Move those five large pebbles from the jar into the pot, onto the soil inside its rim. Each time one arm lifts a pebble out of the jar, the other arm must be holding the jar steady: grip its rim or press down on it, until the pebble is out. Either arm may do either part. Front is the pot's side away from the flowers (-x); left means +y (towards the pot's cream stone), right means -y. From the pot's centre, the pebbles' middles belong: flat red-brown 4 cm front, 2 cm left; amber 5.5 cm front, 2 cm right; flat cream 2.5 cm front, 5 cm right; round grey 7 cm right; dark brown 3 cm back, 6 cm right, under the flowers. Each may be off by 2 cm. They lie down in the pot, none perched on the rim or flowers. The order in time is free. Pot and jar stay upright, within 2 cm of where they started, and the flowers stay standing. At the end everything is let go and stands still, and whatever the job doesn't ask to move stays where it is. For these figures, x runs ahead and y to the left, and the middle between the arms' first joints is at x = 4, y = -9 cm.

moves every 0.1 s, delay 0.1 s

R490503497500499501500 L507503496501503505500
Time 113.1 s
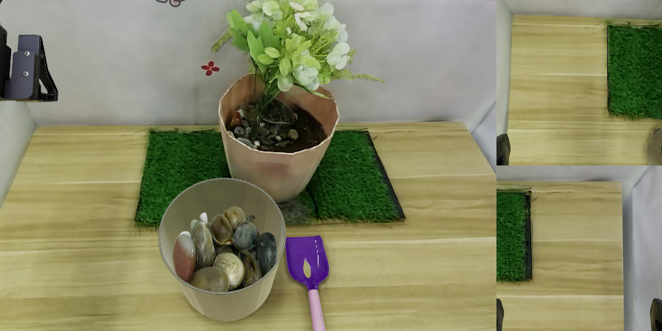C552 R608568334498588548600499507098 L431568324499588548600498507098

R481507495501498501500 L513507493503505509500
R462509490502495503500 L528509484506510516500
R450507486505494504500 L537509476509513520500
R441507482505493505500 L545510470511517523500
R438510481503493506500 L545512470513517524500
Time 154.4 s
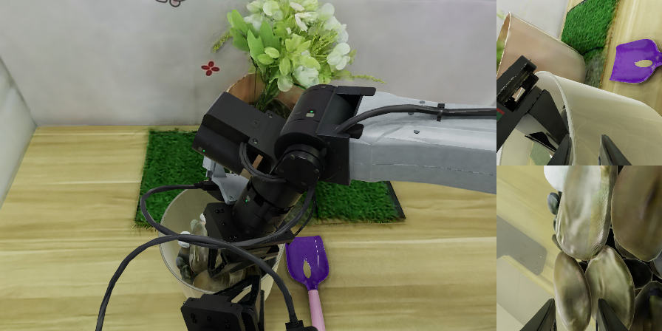C552 R493611290460587473580548536028 L505605283540542581526580445019

R501505500 L497501503502499503500
R501505500 L497501503502499503500
R501504500 L498501503502499503500
R501504500 L498501503502499502500
R501504500 L498501503502499502500
R501503500 L497501503502499503500
R502503500 L497501503502499503500
R502503501 L498501503502499502500
R502503501 L498501502502499502500
R501503500 L497501503502499503500
R501503500 L497501503502499503500
R501503501 L498501503502499502500
R502503501 L498501503502499502500
R502503501 L497501503502499503500
R499504500 L497501503502499503500
R497506498 L497501503502499503500
R492501500501500501500 L498501503502499502500
R487495502503501503500 L498501502502499502500
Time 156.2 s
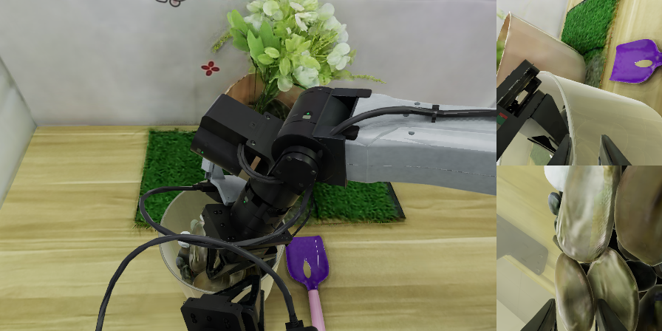C552 R492612289459587471580549535028 L505605283540542581526580445019

R488494501503501502500 L497501503502499503500
R489494499503500501500 L497501503502499503500
R490491497 L498501503502499502500
R490488496 L498501502502499502500
R489485496 L497501503502499503500
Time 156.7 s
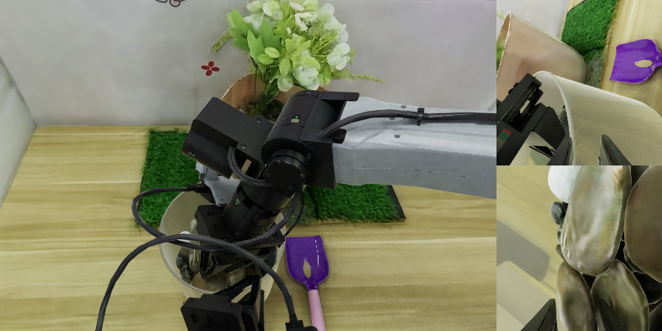C552 R490613290460588473581547535028 L505605283540542581526580445019

R488482495501499503500 L497501503502499503500
R489488493500499503500 L498501503502499502500
R489494491500499503500 L498501502502499502500
R490493491499498503500 L497501503502499503500
R490493491499498503500 L497501503502499503500
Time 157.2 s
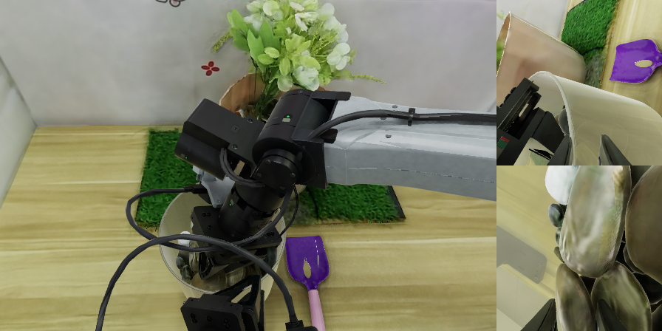C552 R490614290462589474582545534028 L505605283540542581526580445018

R492491494499498503500 L498501503502499502500
R494490494500499504500 L498501503502499502500
R494489496500499504500 L497501503502499503500
R495489496500499504500 L497501503502499503500
R495489497500499504500 L498501503502499503500
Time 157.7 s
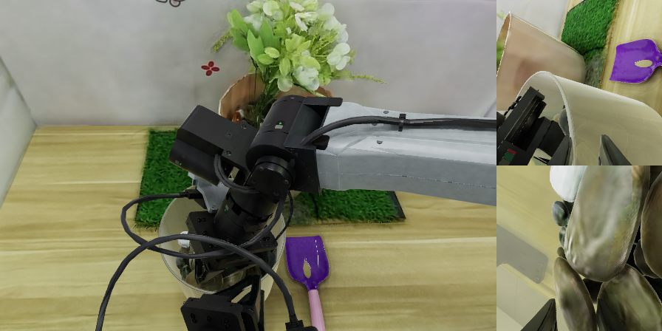C552 R489615288463589473582545535028 L505605283540542581526580445018

R495488497500499504500 L498501503502499502500
R496489499500500503500 L498501503502499502500
R496489499500500503500 L497501503502499503500
R496489500500500503500 L497501503502499503500
R496489500500500503500 L497501503502499503500
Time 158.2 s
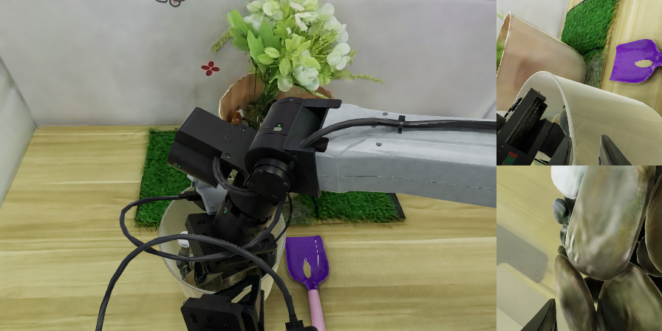C552 R488614288463589473582545535028 L505605283540542581526580445018

R497490500500500503500 L498501503502499502500
R498492499 L498501502502499502500
R499494499 L497501503502499503500
R499494500 L497501503502499503500
R499494500 L498501503502499502500
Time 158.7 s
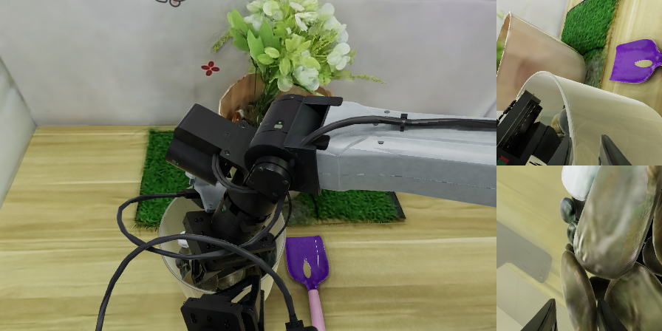C552 R488613288462588473582546535028 L505605283540542581526580445018

R500495500 L498501502502499502500
R500496500 L497501503502499503500
R501497500 L497501503502499503500
R501497500 L498501503502499502500
R501498500 L498501502502499502500
